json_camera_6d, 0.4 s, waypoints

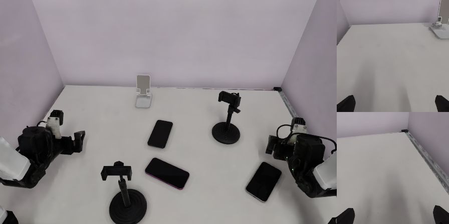R 414 101 793, 19 -35 92, 98 16 -14, 94. L -356 75 803, 10 -37 92, 99 6 -9, 94. Camera 676, 1 -75 -67
{"right": {"position": [0.414, 0.101, 0.793], "rotation": [0.099, -0.921, -0.376, 0.977, 0.162, -0.140], "gripper": 0.094}, "left": {"position": [-0.356, 0.075, 0.803], "rotation": [0.028, -0.925, -0.378, 0.994, 0.065, -0.085], "gripper": 0.094}}

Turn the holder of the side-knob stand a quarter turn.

{"right": {"position": [0.370, 0.081, 0.774], "rotation": [0.365, -0.821, -0.439, 0.913, 0.408, -0.004], "gripper": 0.094}, "left": {"position": [-0.356, 0.075, 0.803], "rotation": [0.028, -0.925, -0.378, 0.994, 0.065, -0.085], "gripper": 0.094}}
